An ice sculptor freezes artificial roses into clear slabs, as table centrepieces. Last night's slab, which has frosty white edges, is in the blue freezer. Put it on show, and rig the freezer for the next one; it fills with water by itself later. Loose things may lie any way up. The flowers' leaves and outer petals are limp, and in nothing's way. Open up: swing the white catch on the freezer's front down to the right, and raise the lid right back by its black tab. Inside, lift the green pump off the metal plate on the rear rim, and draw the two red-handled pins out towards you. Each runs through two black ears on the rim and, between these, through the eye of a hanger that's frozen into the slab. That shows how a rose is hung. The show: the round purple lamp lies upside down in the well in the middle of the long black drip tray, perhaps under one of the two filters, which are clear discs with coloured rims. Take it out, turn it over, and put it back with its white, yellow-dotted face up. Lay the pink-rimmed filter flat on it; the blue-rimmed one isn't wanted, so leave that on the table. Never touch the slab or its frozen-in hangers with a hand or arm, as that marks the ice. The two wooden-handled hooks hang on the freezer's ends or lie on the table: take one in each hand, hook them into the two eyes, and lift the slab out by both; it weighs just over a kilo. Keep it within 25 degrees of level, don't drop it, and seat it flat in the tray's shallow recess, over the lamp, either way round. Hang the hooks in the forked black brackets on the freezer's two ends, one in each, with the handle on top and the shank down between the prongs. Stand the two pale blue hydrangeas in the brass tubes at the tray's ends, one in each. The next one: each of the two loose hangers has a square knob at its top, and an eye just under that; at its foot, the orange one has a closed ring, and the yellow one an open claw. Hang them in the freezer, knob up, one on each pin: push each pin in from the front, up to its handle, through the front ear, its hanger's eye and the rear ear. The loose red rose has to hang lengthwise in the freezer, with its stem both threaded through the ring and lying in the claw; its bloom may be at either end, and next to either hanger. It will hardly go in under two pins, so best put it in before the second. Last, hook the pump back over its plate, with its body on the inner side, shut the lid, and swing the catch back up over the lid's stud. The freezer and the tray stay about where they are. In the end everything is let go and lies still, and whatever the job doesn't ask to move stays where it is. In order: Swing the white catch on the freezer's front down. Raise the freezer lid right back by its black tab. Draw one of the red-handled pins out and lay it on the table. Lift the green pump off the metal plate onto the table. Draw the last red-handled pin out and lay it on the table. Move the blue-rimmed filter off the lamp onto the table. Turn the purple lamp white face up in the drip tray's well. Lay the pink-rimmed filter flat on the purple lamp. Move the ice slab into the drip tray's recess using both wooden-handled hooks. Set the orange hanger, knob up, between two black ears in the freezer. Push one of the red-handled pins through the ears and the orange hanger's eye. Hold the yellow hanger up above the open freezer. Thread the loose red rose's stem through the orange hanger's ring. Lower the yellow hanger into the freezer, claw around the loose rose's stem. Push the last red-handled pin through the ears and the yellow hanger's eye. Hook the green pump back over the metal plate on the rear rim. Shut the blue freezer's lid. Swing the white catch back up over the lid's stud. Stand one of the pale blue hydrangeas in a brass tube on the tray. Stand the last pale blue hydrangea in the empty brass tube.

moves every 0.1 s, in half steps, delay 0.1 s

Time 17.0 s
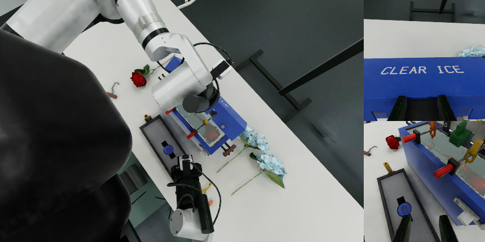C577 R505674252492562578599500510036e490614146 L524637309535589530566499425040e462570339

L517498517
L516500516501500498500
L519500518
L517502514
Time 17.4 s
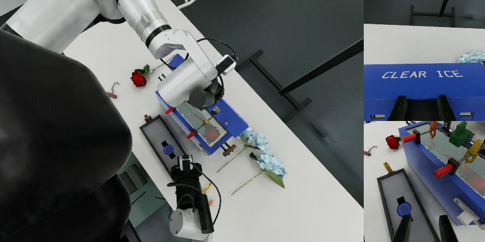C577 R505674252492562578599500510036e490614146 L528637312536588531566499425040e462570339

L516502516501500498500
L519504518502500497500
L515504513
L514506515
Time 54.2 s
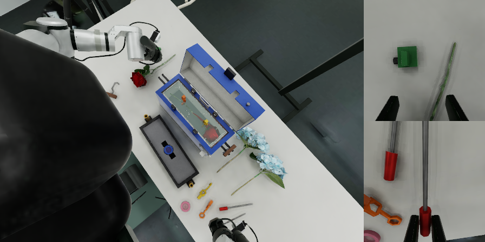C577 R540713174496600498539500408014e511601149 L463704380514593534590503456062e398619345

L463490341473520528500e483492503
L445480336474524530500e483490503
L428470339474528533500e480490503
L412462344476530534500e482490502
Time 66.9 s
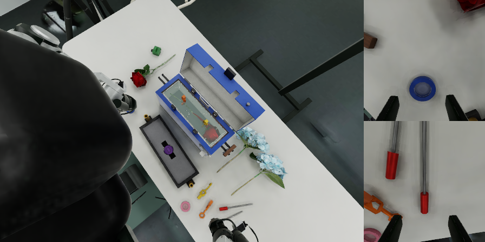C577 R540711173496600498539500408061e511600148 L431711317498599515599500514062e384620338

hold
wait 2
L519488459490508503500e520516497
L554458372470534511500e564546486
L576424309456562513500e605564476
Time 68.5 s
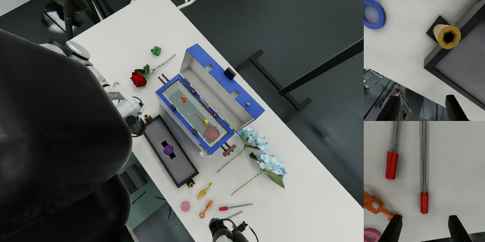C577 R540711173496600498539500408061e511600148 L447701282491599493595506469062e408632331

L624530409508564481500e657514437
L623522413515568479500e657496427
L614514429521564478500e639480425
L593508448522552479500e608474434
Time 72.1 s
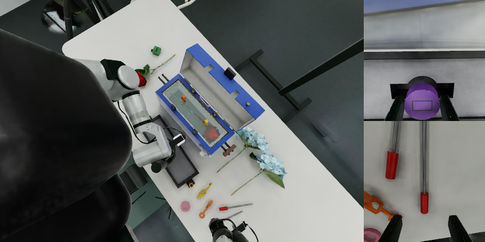C577 R540711173496600498539500408061e511600148 L483709261511599508557500418046e449631312

L491478491
L493482493
L498492496
hold
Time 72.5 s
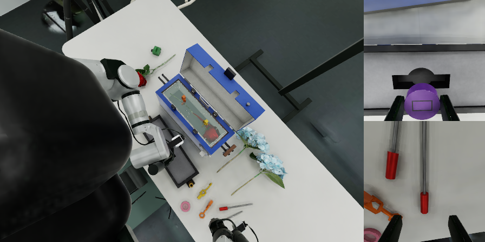C577 R540711173496600498539500408061e511600148 L482706259511599508557500418046e449630312

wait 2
L497498498499498502490e498500499
L488498489493492507490e493504500
L473498476484486516490e484510501
L459494464475478524490e474516502
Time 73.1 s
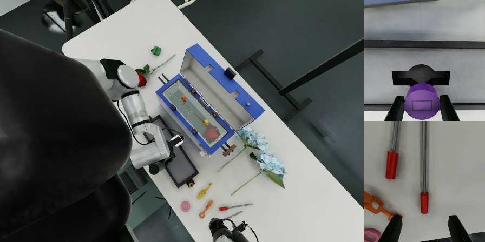C577 R540711173496600498539500408061e511600148 L480705258507600504560499420046e448631312

L453488452468472531490e466520500
L452478444460466536490e458524500
L455466439453460538490e450526501
L462452436448456542490e444526500
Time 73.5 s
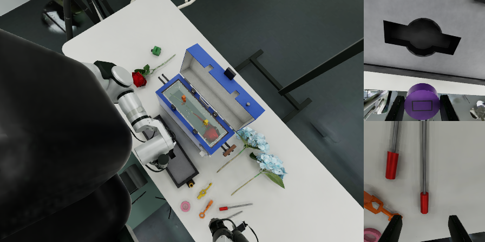C577 R540711173496600498539500408061e511600148 L470702248486597479576497435046e441635312

L472436439443452543490e440526499
L487424449440448543490e432524499
L505414465438446542490e429522496
L522408483436444538490e424520493
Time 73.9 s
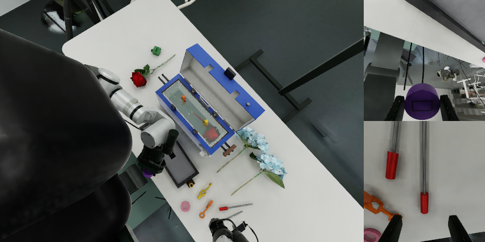C577 R540711173496600498539500408061e511600148 L466685235474567430595506470046e427640311

L535406510437442534490e419516494
L542410537439440530490e417510493
L548414563443440526490e418506491
L545424586446440521490e419502489
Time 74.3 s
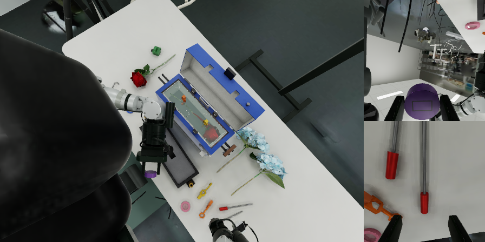C577 R540711173496600498539500408061e511600148 L474666241499524403597522504046e411643310

L540434602451442517490e422498489
L530446614456444513490e428494488
L520456617463448511490e433492487
L506466612470454508490e440490487
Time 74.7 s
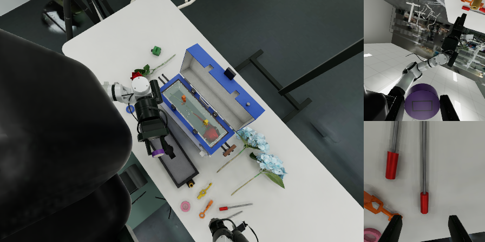C577 R540711173496600498539500408061e511600148 L480654260532496405589536529046e399642308

L500470600477462505490e451488490
L496478585482468504490e460490491
L494484564486476502490e470492494
L493492537492486501490e482494497
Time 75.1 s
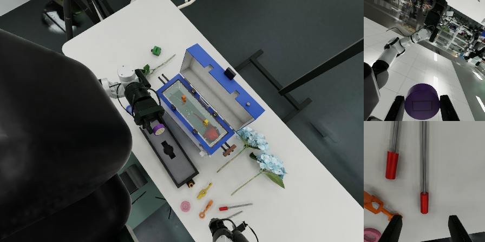C577 R540711173496600498539500408061e511600148 L480648278555483418578545543045e390640306

L497500515e493498500
L499502504
hold
hold
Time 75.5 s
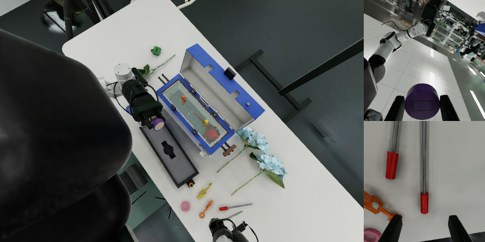C577 R540711173496600498539500408061e511600148 L480648282558481421576547545045e388640305

hold
R493500524506502502500e500504503
R474496585520508507500e499512504
R447482668541516514500e497526510
R423456737557520523500e497536515
R402416774566522532500e497544522
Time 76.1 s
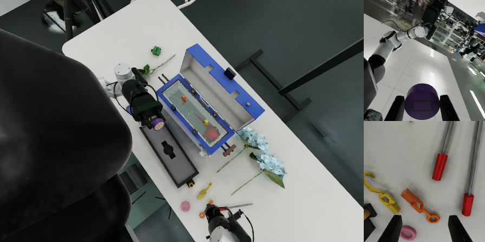C577 R530707202487597523527526407061e511604150 L480648282559481421576547545046e388640305

R383370783570520540500e496548527
R370330763570514547500e496548529
R366302724566508552500e497546532
R372294674559502549500e497542532
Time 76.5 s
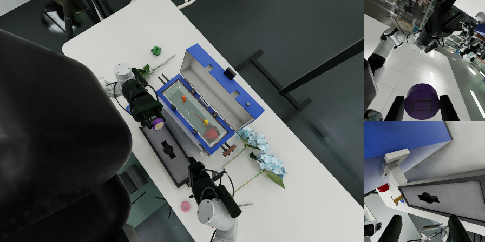C577 R504675255465566566499570429061e510612155 L480648282559481421576547545046e387640305

R388308620546496542500e498536528
R411346574536492533500e498526523
R446404538522494521500e500516514
R478460514509498509500e500508507
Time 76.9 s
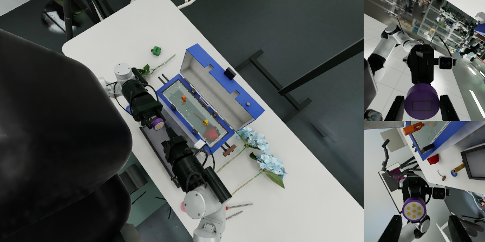C577 R486645272449537578482584448061e510618159 L479648282559481421576547545046e387640305

R497490505
hold
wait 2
R495502511
R489506519498498499500
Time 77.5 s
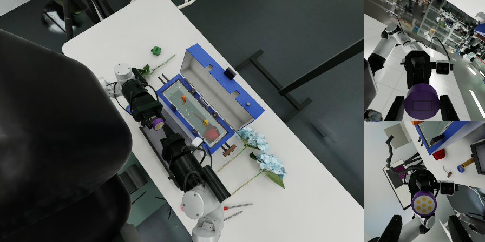C577 R485644273449537578482584449061e510619161 L479648282559481421576547545046e387640305

R485506524
R485506524
R486508520
R487506518
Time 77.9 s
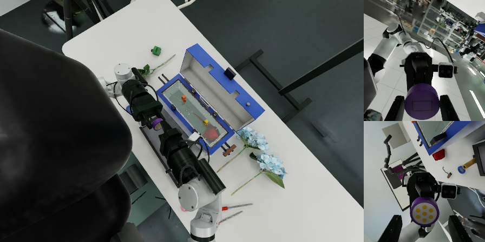C577 R483646277449538577483584448061e511622165 L479648282559481421576547545046e387640305

R489506519
R489506519
R492504511500500500474
R497500505500500500474
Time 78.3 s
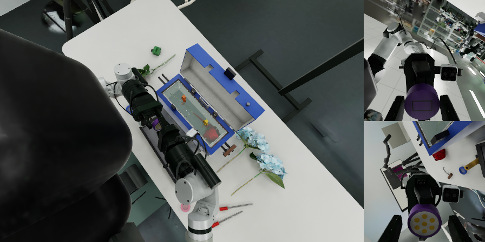C577 R481647280449538577483583448056e510624168 L479648282559481421576547545046e387640305

R499498502500500500484
R497500500500500500491
R498500499500500500491
R498500499500500500491
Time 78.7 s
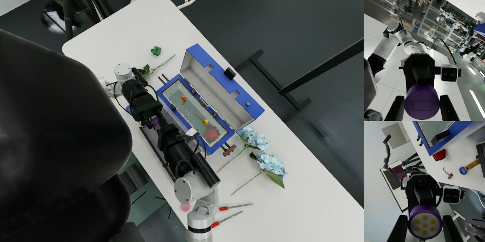C577 R481647280449538577483583448045e510625168 L479648282559481421576547546046e387640305

L500500500500500500522
L500500500500500500522
L500500500500500500516
hold
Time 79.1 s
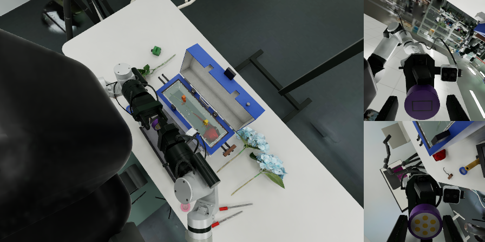C577 R480647280449538577483584448045e510625168 L479648282559481421576547546066e387640305

hold
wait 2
L494502508
L488504516
L491504513
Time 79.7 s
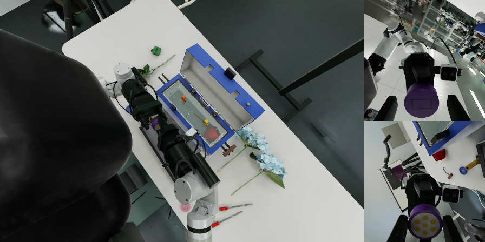C577 R480647280449538577483583448045e510625168 L479648283559481421576547545066e387640306

L490504510
L489502512
L490504515
L491504513
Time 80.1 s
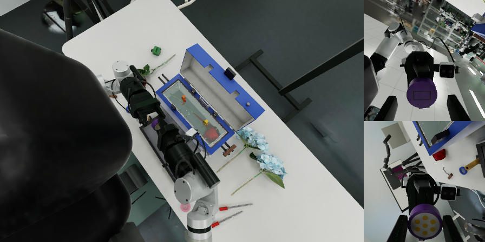C577 R480647280449538577483583448045e510625168 L477649286559481421576547546066e386639307

L492504511
L492502511
L493502510
L495502507
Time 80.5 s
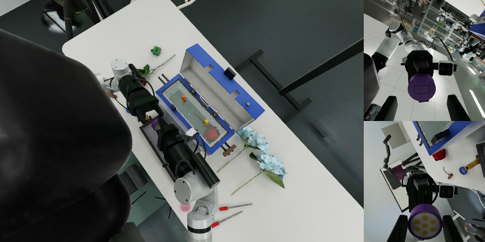C577 R480647280449538577483583448045e510625168 L475649288559481421576547546066e386639308

L497498505500500500518
L495494504501500498517
L495492504501500498510
L496492502
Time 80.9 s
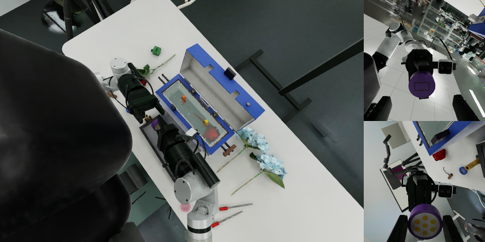C577 R480647280449538577483583448045e510625168 L474649289559482421576546546082e385638308

L498494503
R500488500 L497490505
R500476500 L494484508
R502480501 L494490505
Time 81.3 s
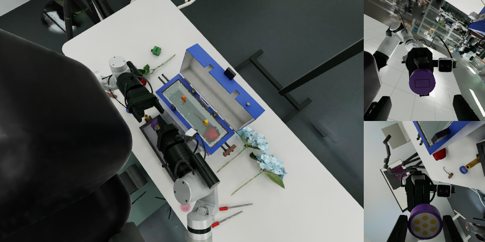C577 R480645280449538577482583447045e511624168 L474647290559481421576546546082e385638309

R502492501 L497496500
hold
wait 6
L493510503509500501500e492496504
L471536509530498502500e469484505
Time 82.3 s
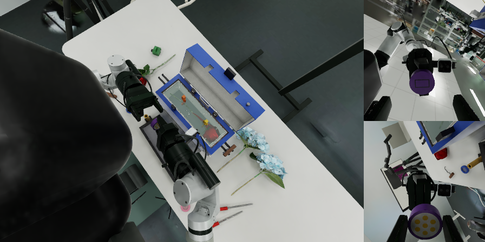C577 R480644280449538577483583448045e511624168 L473647290559483421576545547082e381636309

L443568521559494503500e441468507
L416592536583498505500e419450507
L392598549599506506500e411434508
L379590564603516507500e413422509
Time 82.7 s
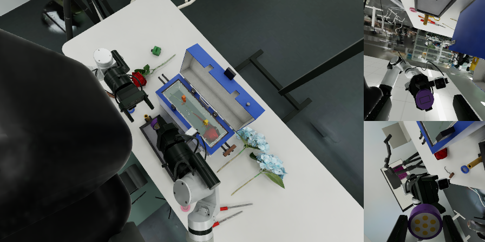C577 R480644280449538577483583448045e511624168 L457664297559529425575515564082e370627311

L376572571599528506500e423418509
L389550571586534507500e439424510
L414530559567530506500e455436508
L449512537541520504500e474458506
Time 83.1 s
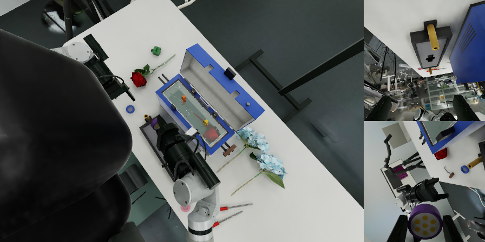C577 R480644280449538577483583448045e511624168 L435676310543573446587482545082e357614312

L480502515516510502500e490484503
L497500505
hold
hold
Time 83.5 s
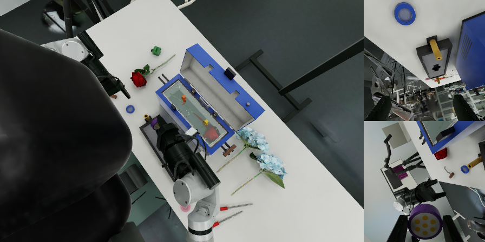C577 R480644280449538577483583448045e511624168 L433676312540577450589480540082e355610313

hold
L498504503e501502498
L497512508506498502500e499502494
L492524514512498504500e498504489
L488536516516498502500e497504483
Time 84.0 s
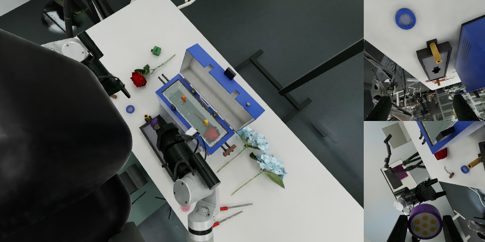C577 R480644280449538577483583448045e511624168 L432679314539579454589479540082e354611312

L482544522520498502500e496504478
L474552526525498506500e494506474
L471556531529500508500e496508470
L465560532531502508500e497508466
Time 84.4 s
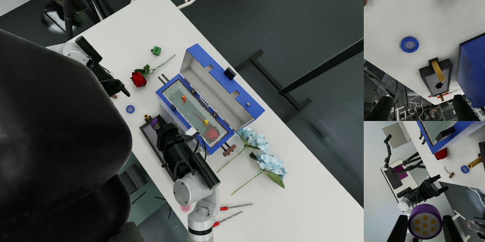C577 R480644280449538577483583448045e511624168 L427689320537588470590475536082e354612307

L461560534534504507500e495506462
L454558534536506511500e496506460
L454552534538508512500e497506459
L454546531536510511500e498504457
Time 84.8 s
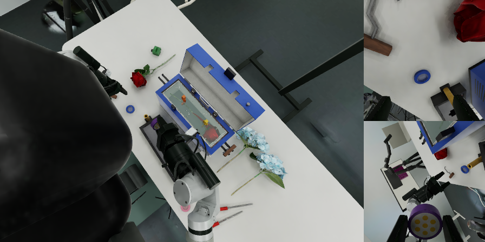C577 R480644280449538577483583448045e511624168 L420699328531595490593472525082e353613300

L452542527536514511500e500504456
L453536525537518514500e500504456
L457530519536518515500e501502457
L462522515534520514500e503502458
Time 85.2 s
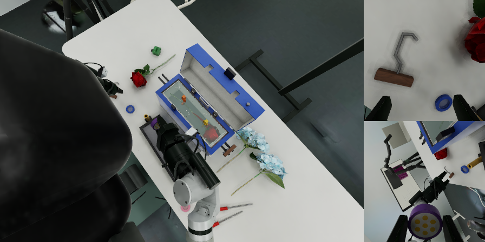C577 R480644280449538577483583448045e511624168 L410707335522596518597477504082e353614291

L467518509530522514500e503500458
L471514506528524512500e503500461
L476510503525524513500e504500463
L481506499521522512500e504498466
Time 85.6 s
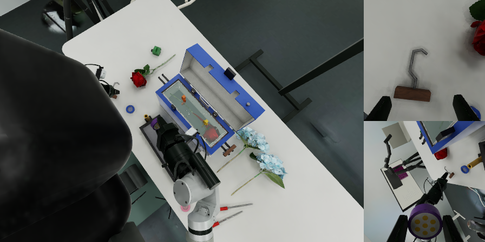C577 R480644280449538577483583448045e511624168 L404710338517592535598488483082e354614283

L488504496517520510500e505500472
L491502496516516509500e504498473
L493502493511514508500e505498479
L496502492508510506500e503498485
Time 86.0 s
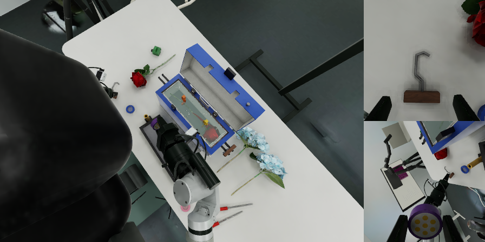C577 R480644280449538577483583448045e511624168 L403710337517588544595497470082e355614278

L496502495505506503500e501498491
L498502496e501500496
hold
hold
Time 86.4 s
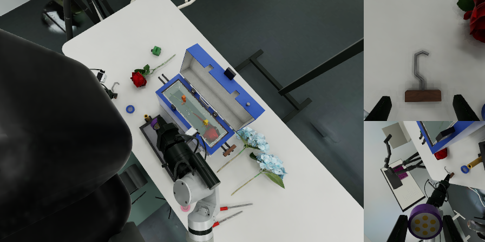C577 R480644280449538577483583448045e511624168 L403710337516588545594499467082e355614277

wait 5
R496508499498498499490e502502504
R484530498491492496490e502506511
R469560492481486492490e503514524
R453582486475482487490e502520536
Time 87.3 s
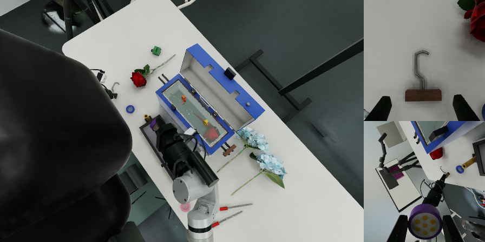C577 R477650279447545572489580441045e512625171 L402710337516588545594499467082e355614277

R446604479468478482490e505522545
R445618471461474475490e507524556
R453626462459472468490e505524565
R468626455459472461490e506522568
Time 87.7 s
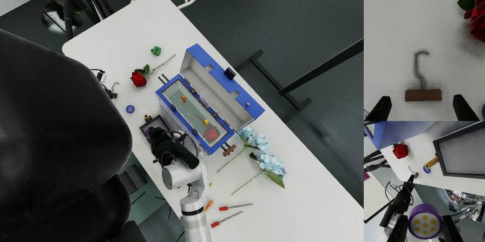C577 R468675272447571546514561422045e513629181 L402710337516588545594499467082e355614277

R487622452459474454490e505518569
R508606454464476447490e504516571
R526588460470478442490e503510568
R542570468477482442490e502506563
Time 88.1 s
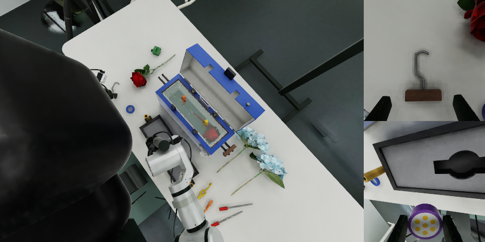C577 R469696263470594519541531414045e514632192 L402710337516588545594499467082e355614277

R548550480485484448490e502504556
R549532490491488454490e500500544
R540518496495492465490e499500536
R522508501498494479490e499500522
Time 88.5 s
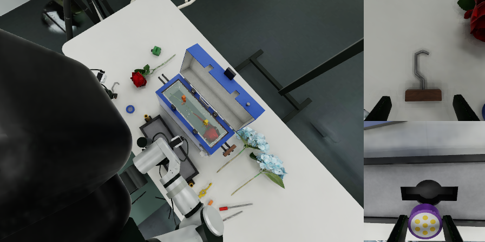C577 R481705259507599508555502417045e514633202 L402710337516588545594499467082e355614277

R507502500499496492490e500500510
hold
hold
hold
